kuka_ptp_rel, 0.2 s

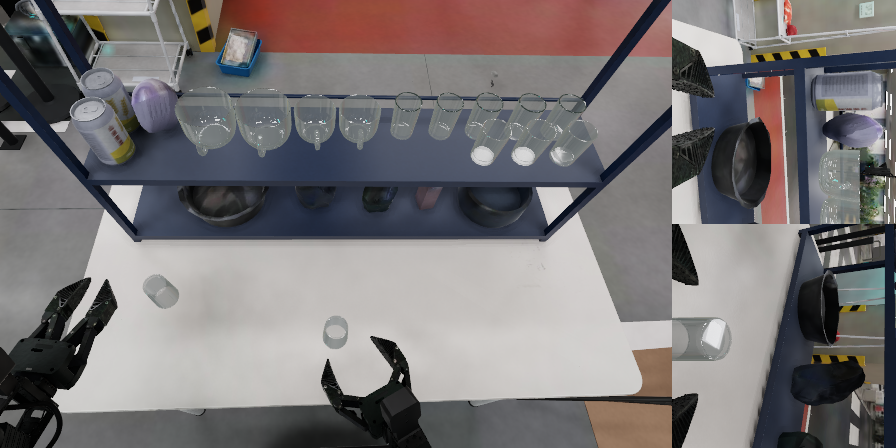R joints 35 -23 27 -129 -2 12 -10, 318 -35 92, 84 40 -35, 43 -90 0, 89. L joints 37 16 34 -133 28 22 -21, 401 390 205, 96 -13 -26, -14 -99 0, 28. Camera 148 16 849, 49 -5 -87, -3 -100 3

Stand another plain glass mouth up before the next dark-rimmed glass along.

R: PTP_REL {A1 -5.74, A2 3.26, A3 1.35, A4 15.23, A5 0.72, A6 -13.68, A7 0.95}
R: GRIP(78.3)
L: GRIP(29.6)
